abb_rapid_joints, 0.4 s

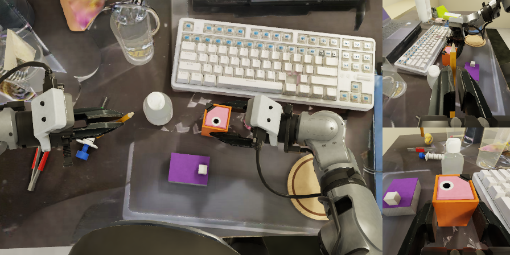R joints -42 -24 41 55 31 -31 67, 278 -23 38, 5 95 -30, 100 -5 0, 42. L joints -8 91 -33 -11 -63 -24 -43, 230 126 152, 30 -90 -30, -95 -32 -1, 7. Camera 100 0 729, 23 3 -97, 14 -99 0
T_ROB_R: MoveAbsJ [-41.7,-24.4,40.5,55.5,31.4,-31.0,67.5], vmax, fine, tool0;
T_ROB_R: g_MoveTo 42.3;
T_ROB_L: MoveAbsJ [-7.7,91.2,-33.0,-10.7,-62.5,-24.2,-43.4], vmax, fine, tool0;
T_ROB_L: g_MoveTo 6.8;

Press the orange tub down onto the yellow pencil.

T_ROB_R: MoveAbsJ [-42.2,-23.7,40.6,56.8,31.3,-31.7,68.0], vmax, fine, tool0;
T_ROB_R: g_MoveTo 0.0;
T_ROB_L: g_MoveTo 0.0;
